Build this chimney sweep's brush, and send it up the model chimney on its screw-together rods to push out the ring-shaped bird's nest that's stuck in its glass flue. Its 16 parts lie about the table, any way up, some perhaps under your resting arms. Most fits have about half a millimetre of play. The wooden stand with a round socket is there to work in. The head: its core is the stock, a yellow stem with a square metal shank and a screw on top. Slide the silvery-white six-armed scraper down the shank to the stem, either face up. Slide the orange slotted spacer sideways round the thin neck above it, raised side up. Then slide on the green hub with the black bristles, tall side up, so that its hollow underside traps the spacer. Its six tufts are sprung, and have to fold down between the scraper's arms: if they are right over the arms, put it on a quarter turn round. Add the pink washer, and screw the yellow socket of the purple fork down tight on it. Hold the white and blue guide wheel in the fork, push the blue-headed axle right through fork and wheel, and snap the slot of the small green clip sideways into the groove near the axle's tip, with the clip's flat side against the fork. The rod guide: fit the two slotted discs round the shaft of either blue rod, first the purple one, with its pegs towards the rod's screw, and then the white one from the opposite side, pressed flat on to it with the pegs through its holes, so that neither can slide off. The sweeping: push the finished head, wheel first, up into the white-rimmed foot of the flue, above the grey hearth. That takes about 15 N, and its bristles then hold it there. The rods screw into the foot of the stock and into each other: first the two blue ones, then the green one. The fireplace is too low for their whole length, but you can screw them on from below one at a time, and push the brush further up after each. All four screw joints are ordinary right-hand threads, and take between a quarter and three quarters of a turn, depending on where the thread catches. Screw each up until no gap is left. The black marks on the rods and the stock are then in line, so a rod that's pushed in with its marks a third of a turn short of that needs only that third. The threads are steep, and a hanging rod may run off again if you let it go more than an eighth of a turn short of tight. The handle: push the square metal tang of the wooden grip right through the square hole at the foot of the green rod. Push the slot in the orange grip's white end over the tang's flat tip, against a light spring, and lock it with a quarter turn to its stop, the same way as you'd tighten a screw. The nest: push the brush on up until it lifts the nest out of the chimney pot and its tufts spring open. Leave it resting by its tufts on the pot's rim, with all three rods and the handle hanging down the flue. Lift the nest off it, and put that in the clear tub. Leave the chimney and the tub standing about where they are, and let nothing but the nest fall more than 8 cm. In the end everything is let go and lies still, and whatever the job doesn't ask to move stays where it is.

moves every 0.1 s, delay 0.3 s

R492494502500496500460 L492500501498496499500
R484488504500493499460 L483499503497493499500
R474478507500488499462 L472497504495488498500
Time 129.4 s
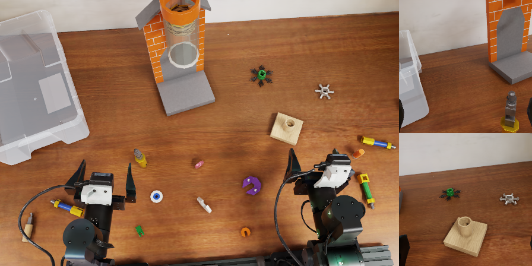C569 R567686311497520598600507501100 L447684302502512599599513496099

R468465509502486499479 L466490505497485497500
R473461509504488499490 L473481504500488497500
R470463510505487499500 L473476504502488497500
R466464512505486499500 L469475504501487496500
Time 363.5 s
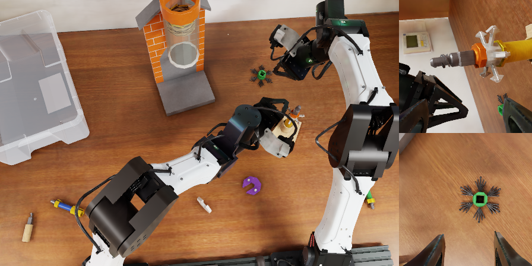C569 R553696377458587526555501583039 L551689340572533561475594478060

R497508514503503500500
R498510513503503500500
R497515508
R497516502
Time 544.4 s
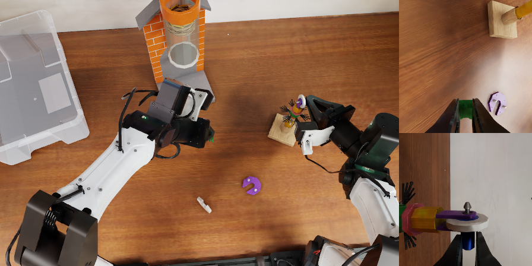C569 R565677340453524585496403526010 L509692326561576524577451459012

L535469512515515491490
L536468509515516491490
L539465511518517490504
L545461513522519488500
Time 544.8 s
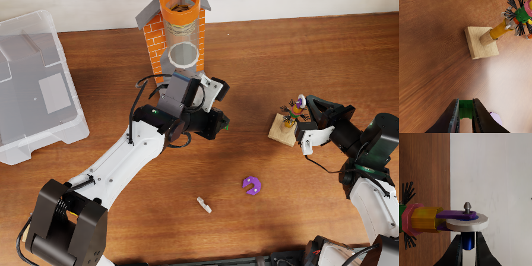C569 R565677340453524585496403526010 L518688331569568526568453443012

L546461509522520488490
L545462506522521489490
L545462504522521489504
L544461502523520489500
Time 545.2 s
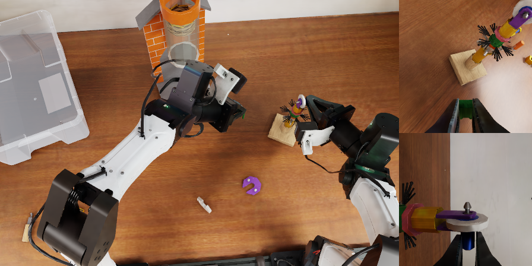C569 R565677340453524585496403526010 L528682336577557528556460428012

L543461500524520489490
L541464497523519489490
L537467496521518490504
L529473494516515492500
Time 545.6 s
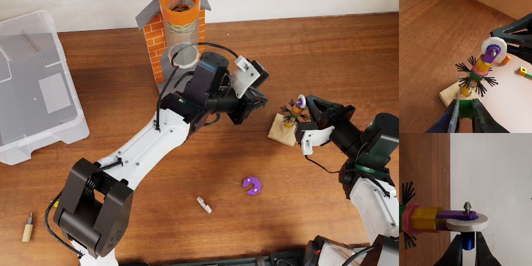C569 R565677340453524585496403526010 L540675340586545525540473413012

L526476493515513493490
L524477493514512493490
L523478494513511493504
L519484494510509494500
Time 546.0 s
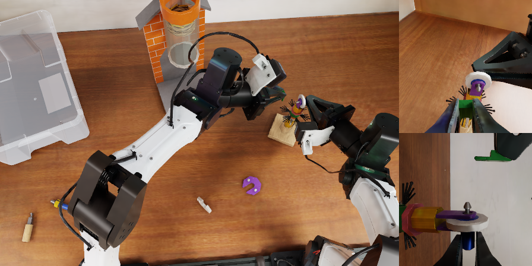C569 R565677340453524585496403526010 L549670340592534521527486405012

L515488494507507496490
L512491494505506497490
L512492495505506497504
L512493495505506497500
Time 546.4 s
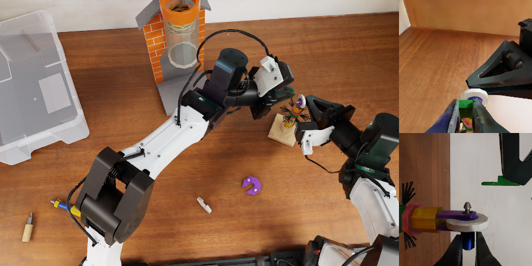C569 R565677340453524585496403526010 L553669340594529519521494402012

L511494495504506497490
L510492494504505497490
L509489494503505497504
L508489493503505497500
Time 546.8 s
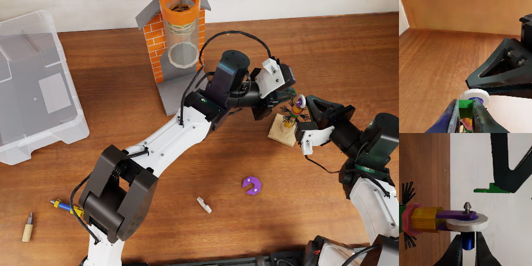C569 R565677340453524585496403526010 L555671340594528518520496402012

L508490494502505498490
L507490494502505498490
L507490494502505498504
L507490493502505498500
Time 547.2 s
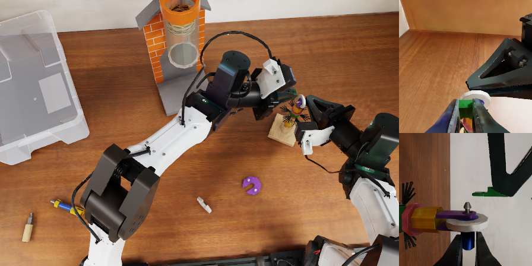C569 R565677340453524585496403526010 L555671341594528518520497402012

L507490493502505498490
L507490494502505498490
L507490494502505498504
L507490494502505498500
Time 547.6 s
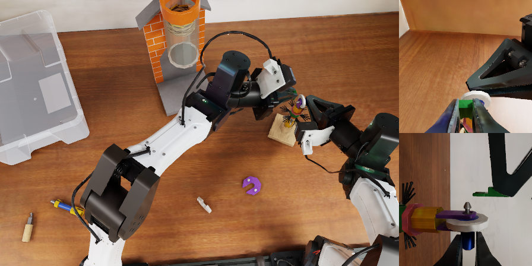C569 R565677340453524585496403526010 L555671341594527518520497402012

L507490493502505498490
L507490493502505498490
L507490495502504498504
L506491496502504498500
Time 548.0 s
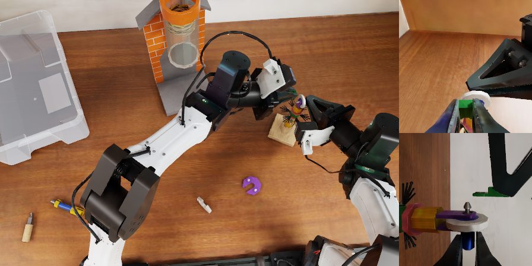C569 R565677340453524585496403526010 L555671341594527518520497402012

L506491497502503498490
L506491497502503498490
L506490497502503498504
L506490497502503498500
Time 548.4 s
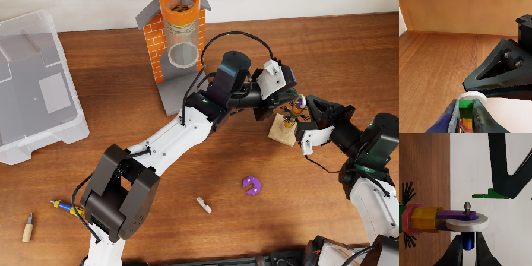C569 R565677340453524585496403526010 L556671340595527517518497402012

L506490497503503498490
L506490497503503498490
L506490497502503498504
L505490497502503498500
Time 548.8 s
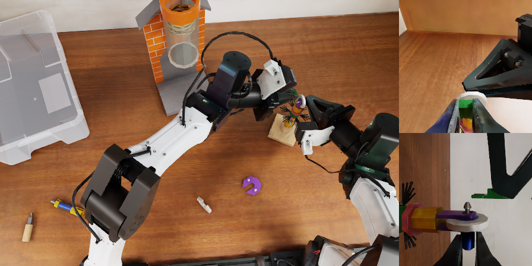C569 R565677340453524585496403526010 L556671340595527517518497402012

L505490497502503498490
L506486498503503497490
L507482499504503497504
L507482499504503497500
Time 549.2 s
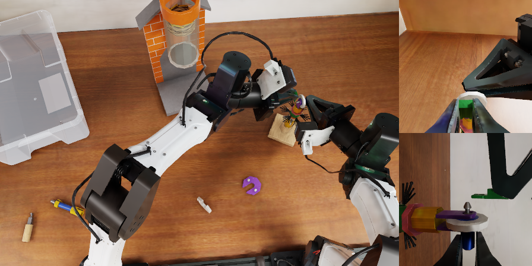C569 R565677340453524585496403526010 L556671340595527517518497402012

L507483499504503497490
L506487498503503498490
L506488497503503498504
L505491497502503498500
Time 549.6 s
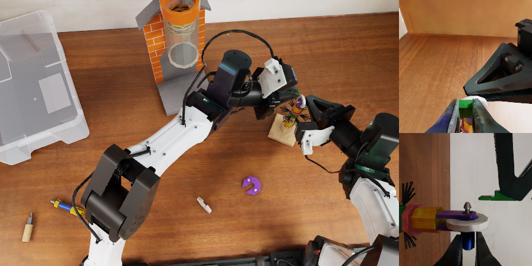C569 R565677340453524585496403526010 L556669340595526517518498402012

L504495496501503499490
L504497495501503499490
L504497495501503499504
L504497495501503499500
